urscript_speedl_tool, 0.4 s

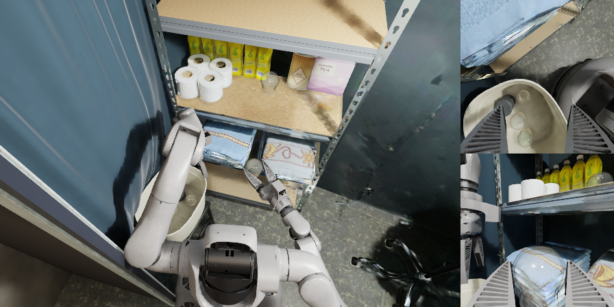R 114 1058 648, -48 4 87, 87 1 48, 85. L -146 1144 690, 7 100 -4, 61 -7 -79, 105. Camera 1538, 1 83 56, 100 -1 0

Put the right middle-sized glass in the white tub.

speedl(in_tool([-0.077, -0.069, 0.058, 0.08, -0.01, -0.01]), a=5) # right
rq_move(85) # right
speedl(in_tool([0.000, 0.000, 0.000, 0.00, 0.00, 0.00]), a=5) # left
rq_move(31) # left
